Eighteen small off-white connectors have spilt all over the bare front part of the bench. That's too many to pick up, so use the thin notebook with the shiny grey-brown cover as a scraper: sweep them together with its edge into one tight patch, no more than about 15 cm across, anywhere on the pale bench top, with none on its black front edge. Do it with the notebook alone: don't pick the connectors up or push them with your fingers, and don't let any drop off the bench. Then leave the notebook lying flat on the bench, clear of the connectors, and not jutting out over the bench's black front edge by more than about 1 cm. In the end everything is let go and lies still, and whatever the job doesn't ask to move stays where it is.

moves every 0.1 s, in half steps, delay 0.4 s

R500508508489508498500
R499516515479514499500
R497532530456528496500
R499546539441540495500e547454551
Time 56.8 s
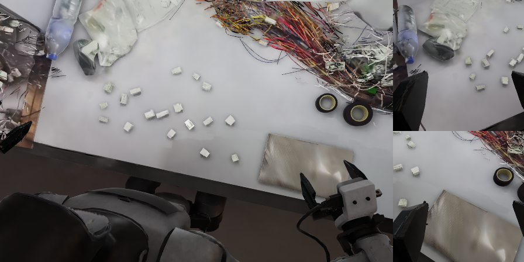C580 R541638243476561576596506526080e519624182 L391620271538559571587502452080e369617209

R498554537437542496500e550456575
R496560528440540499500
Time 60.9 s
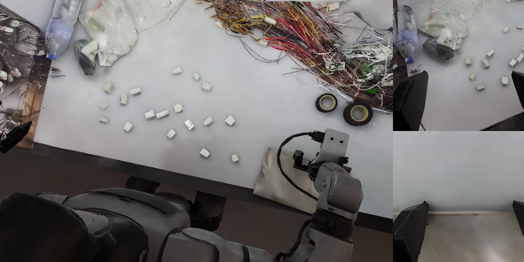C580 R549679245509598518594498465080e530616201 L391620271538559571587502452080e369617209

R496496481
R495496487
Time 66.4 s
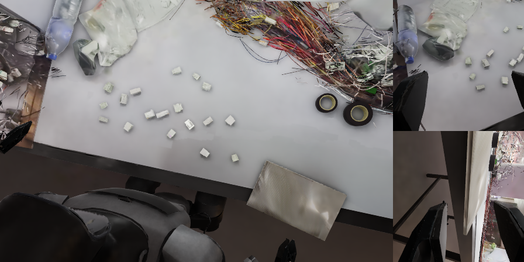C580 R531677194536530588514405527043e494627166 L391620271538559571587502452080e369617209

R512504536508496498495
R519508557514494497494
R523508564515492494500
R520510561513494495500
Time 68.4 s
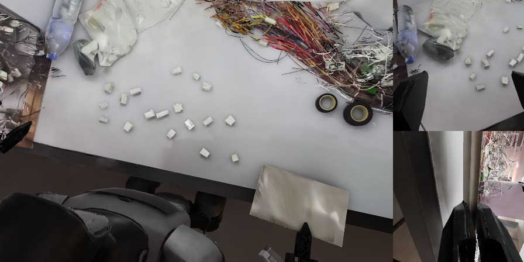C580 R537662209517536592510407534006e501617165 L391620271538559571587502452080e369617209

R428498552483424496495
R432506542493444496495
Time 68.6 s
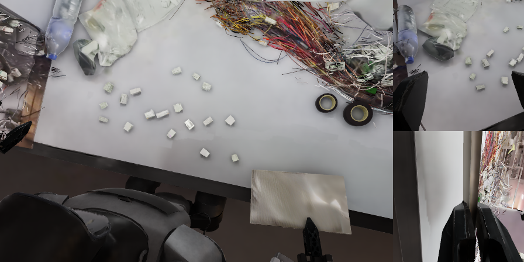C580 R536656213493544589501410544006e510609168 L391620271538559571587502452080e369617209

R448508533497458497495
R472504521501480498495
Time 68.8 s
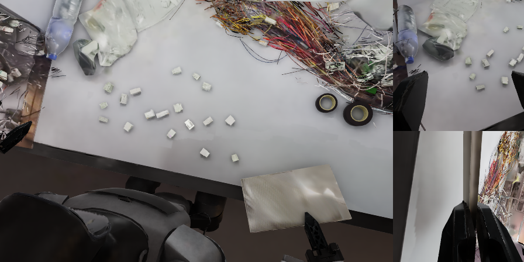C580 R534654217473553580489415552006e517604173 L391620271538559571587502452080e369617209

R487498515504490499495
R497494513
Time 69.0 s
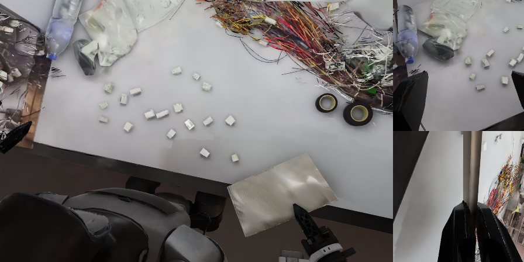C580 R527654220456558569476419553006e520602177 L391620271538559571587502452080e369617209

R500494510
R500494510
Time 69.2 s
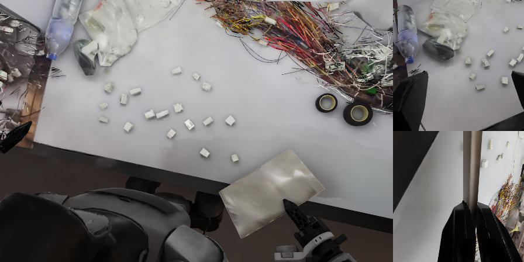C580 R523655221450560563470420552006e521601178 L391620271538559571587502452080e369617209

R500494510
R500494510
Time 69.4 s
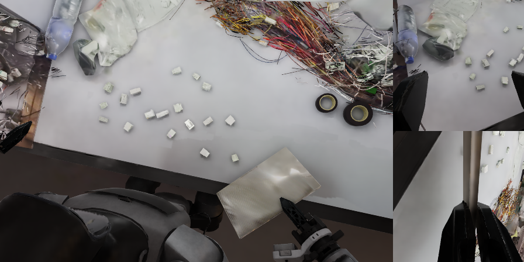C580 R523655222449560561469420552006e521601179 L391620271538559571587502452080e369617209

R502496508
R501498504
hold
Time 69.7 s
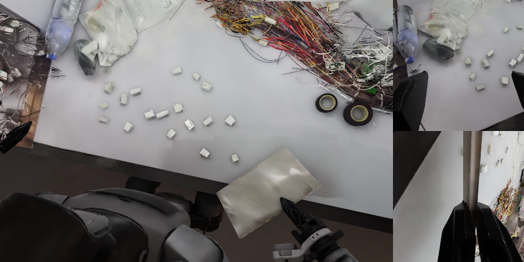C580 R522655222449560562469420551006e521601179 L391620271538559571587502452080e369617209

hold
hold
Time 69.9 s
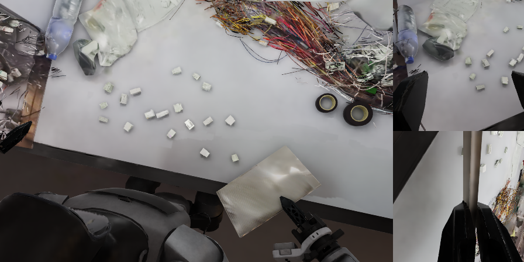C580 R522655223448559562468420550006e521602179 L391620271538559571587502452080e369617209

R498516499
R495532495
